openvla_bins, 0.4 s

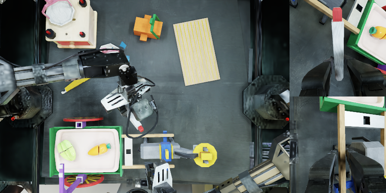R 9 237 726, -50 -26 83, -3 -95 -31, 12. L -55 52 713, 2 65 76, -82 45 -36, 15. Camera 852, -1 -3 -100

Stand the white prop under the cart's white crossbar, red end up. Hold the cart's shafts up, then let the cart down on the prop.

126 128 123 127 134 128 2 125 136 134 91 168 166 0
